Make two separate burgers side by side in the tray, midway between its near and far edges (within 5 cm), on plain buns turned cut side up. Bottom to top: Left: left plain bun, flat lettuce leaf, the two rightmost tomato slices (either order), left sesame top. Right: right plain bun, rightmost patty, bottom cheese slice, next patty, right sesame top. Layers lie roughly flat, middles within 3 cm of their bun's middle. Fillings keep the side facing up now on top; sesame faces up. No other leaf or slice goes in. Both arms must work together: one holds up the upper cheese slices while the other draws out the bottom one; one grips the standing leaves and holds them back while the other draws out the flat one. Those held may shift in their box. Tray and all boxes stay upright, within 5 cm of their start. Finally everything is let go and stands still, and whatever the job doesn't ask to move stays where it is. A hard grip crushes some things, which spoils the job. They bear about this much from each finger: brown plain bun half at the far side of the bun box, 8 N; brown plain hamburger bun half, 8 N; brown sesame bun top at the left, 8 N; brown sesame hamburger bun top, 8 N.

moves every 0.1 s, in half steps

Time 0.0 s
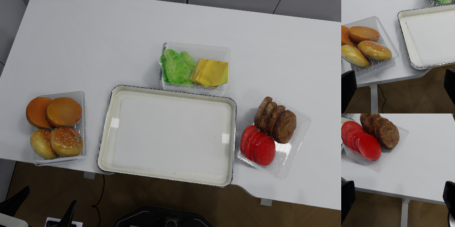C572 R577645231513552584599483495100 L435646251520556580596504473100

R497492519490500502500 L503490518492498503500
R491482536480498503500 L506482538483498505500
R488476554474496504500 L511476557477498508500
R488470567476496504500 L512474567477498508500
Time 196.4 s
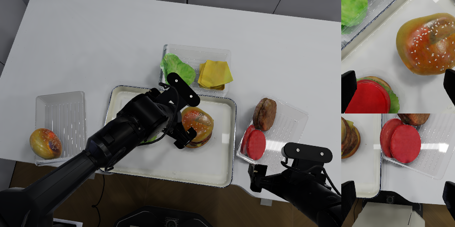C572 R555649265491591542598515488099 L500659300522593528567507426099

L411468502495522517500
L411470500495522517500
L413472497495522517500
L412480491496522515500
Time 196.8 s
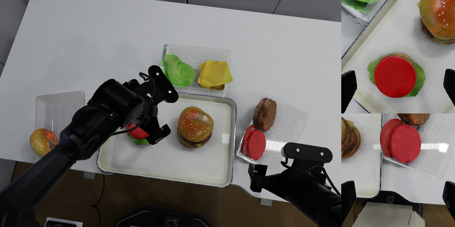C572 R555649265491591542598515488099 L484655301514596523555512417099

L411486486496520513500
L412490483496518513500
L414494479498514510500
L413496477497512509500
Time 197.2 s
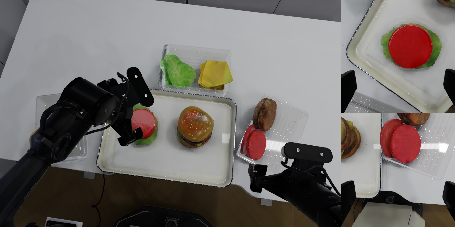C572 R555649265491591542598515488099 L470654300509597521546515413099

L415500475497512509500
L415502473497512509500
L416506470497512509500
L416508468497512509500
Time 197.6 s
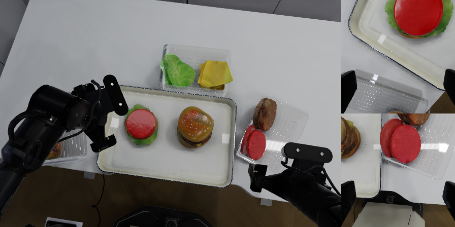C572 R555649265491591542598515488099 L457655297505598520541516410099

L444504476497508505500
L444504476497508505500
L435504476497508507500
L420508470495510509500
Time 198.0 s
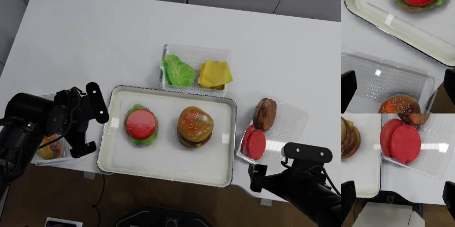C572 R555649265491591542598515488099 L444656293501598519535517408099

L446504476497508507500
L443504474497508507500
L433506472495508507500
L423508472495510509500
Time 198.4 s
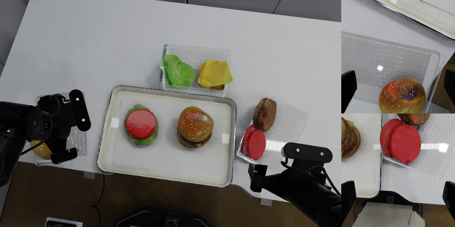C572 R555649265491591542598515488099 L434657290498599517531517406099

L444506476495510507500
L452504477497508507500
L456502480497506505500
L456502480497506505500
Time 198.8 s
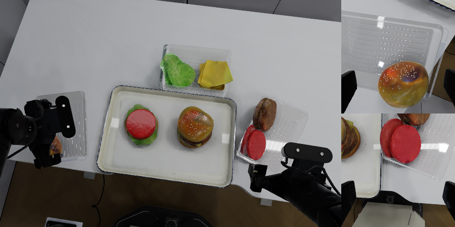C572 R555649265491591542598515488099 L426658287496599516527516405099

L463502483497506505500
L471502484497506505500
L476502486
L477502485
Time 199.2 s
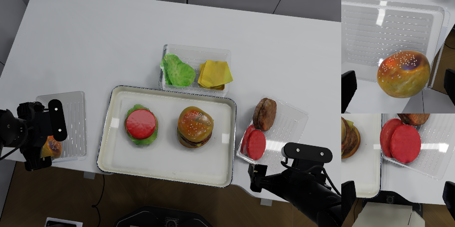C572 R555649265491591542598515488099 L422659286495599514524515404099

L480500487498502502500
L480500489
L480500489498502502500
L486500490
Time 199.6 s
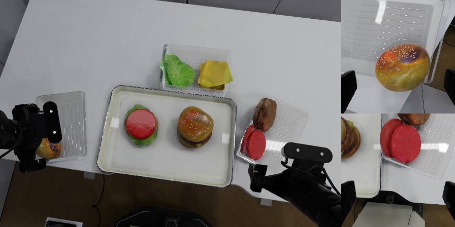C572 R555649265491591542598515488099 L419659285494599514523515404099

L493498493
L495498495
L497498494
L497498494
L497498494
L497498494
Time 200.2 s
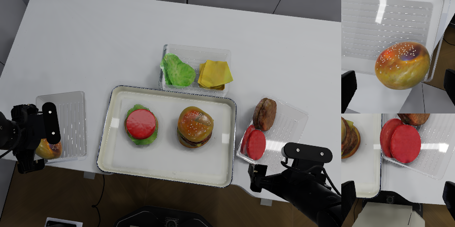C572 R555649265491591542598515488099 L418659285493599514523515404099

L497500494
L499500496
hold
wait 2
L498528502
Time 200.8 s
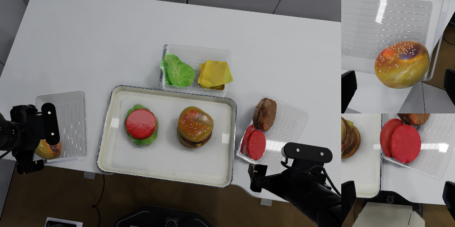C572 R555649265491591542598515488099 L418660284493599514523515404099

L498552502
L497550505
L495536517
L492526528
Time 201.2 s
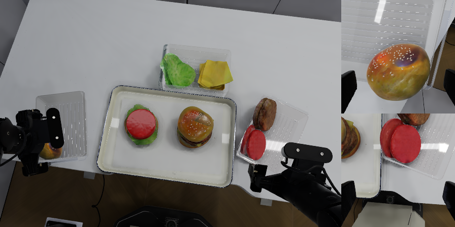C572 R555649265491591542598515488099 L418666284493599514523515404099

L491518534
L489512536
L491504532
L492508528
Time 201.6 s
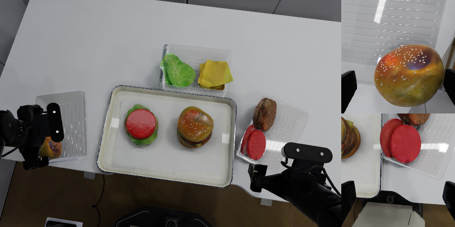C572 R555649265491591542598515488099 L416668287493599513523514404099

L493514523
L493516521
L495512519
L495514517
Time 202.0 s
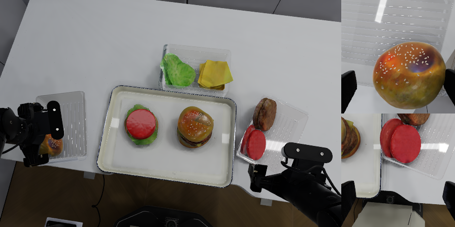C572 R555649265491591542598515488099 L415670289493599513523514404099

L495516517
L495518517
L496518515
L498514512
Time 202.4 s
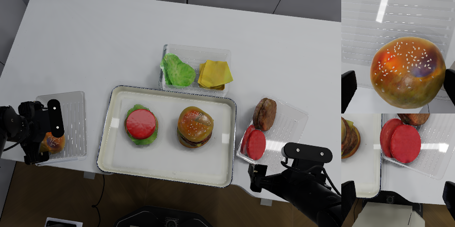C572 R555649265491591542598515488099 L415671291493599514522515404099

L499510508
L499508506
L499508504
L499508504
L501508506
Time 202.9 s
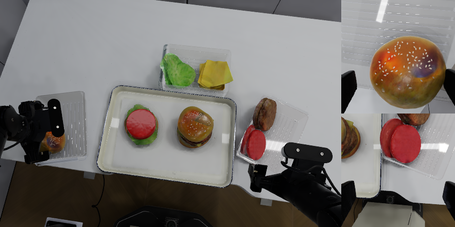C572 R555649265491591542598515488099 L414672291493599514522515404099

L501506504
L500504502
hold
hold
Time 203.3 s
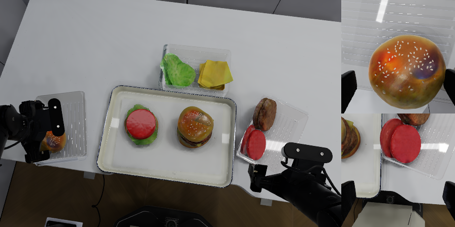C572 R555649265491591542598515488099 L414672292493599514522515404099

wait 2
L504502497491500509500
L507502495483500521500
L507502493478500528500
L503498491475498532500
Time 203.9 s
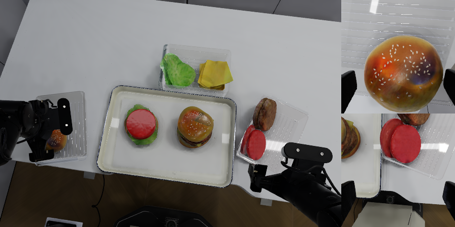C572 R555649265491591542598515488099 L416674291483598505520509402099

L499504494481496523500
L497508494488496516500
L498506498495498509500
L496506499
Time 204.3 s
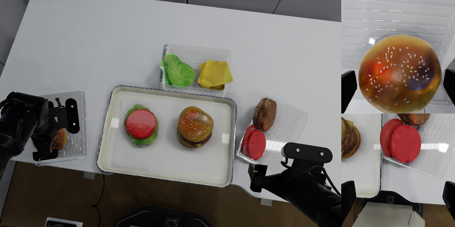C572 R555649265491591542598515488099 L415676291476597499521504402099

L496510499
L496514499
L496514499
L496508501
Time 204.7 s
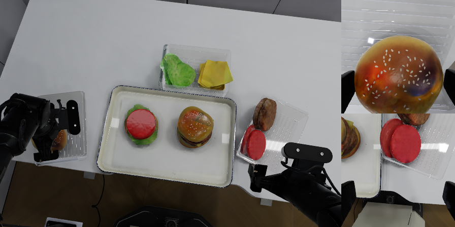C572 R555649265491591542598515488099 L415678290475597498521503402099

L496502501
L498500500
hold
L498500498500500502495
L498500498500500502495
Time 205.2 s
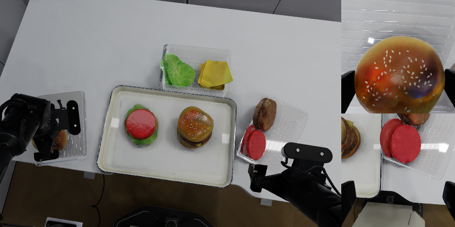C572 R555649265491591542598515488099 L415678290475597498521503402096

L498498500500500500495
L500498500500500500495
L500498500500500500495
hold
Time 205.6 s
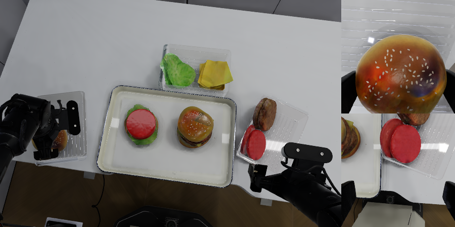C572 R555649265491591542598515488099 L415678290475597498521503402090

hold
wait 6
L500500502500500500495
L500500502500500500495
hold
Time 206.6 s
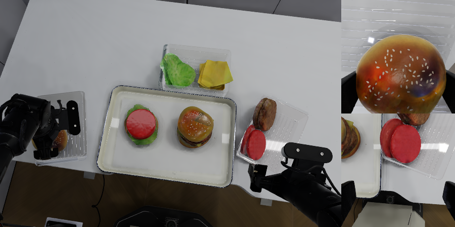C572 R555649265491591542598515488099 L415678290475597498521503402086

hold
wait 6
L504484499
L508468501
L510446498500500500500
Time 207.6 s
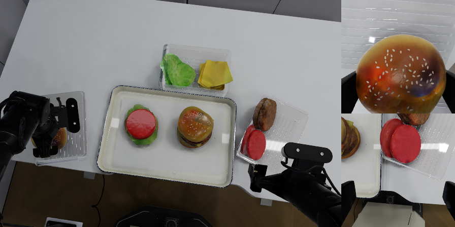C572 R555649265491591542598515488099 L415676292474597498521504402086

L511430494502500500500
L511416494514504498500
L511410494526508496500
L509436493521506495500
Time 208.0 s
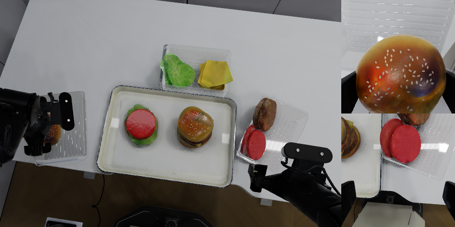C572 R555649265491591542598515488099 L416663292474596508519513403086

L507466493512504496500
L507488493
L505494493
L505494493
L505494493
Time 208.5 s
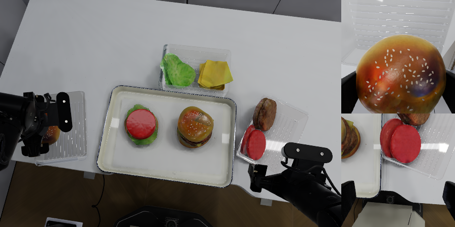C572 R555649265491591542598515488099 L416661292475596511517516403086

L503496493
L501498496
hold
hold
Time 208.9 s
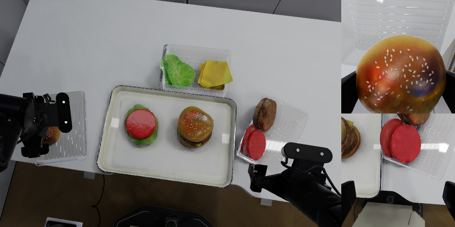C572 R555649265491591542598515488099 L417660292475596511517516403086

hold
L531494503504500487500
L560488509508502474500
L565484512508502472500
L573482517507502469500
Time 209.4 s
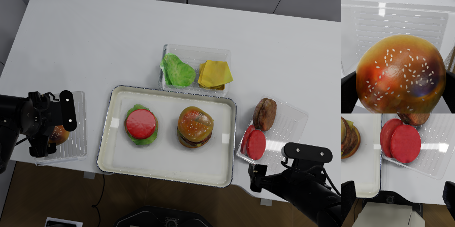C572 R555649265491591542598515488099 L423659292485598514519517403086

L582484518507502465500
L573486515505502469500
L577494514499502470500
L583500515495500468500
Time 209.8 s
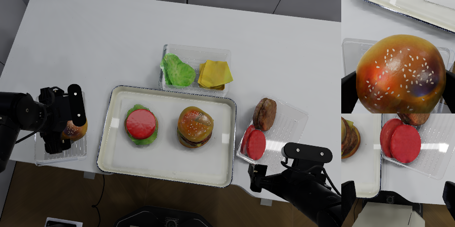C572 R555649265491591542598515488099 L436656295505598517522515404086

L581506516493500471500
L583516515493500471500
L586522517493500471500
L584522519493500471500
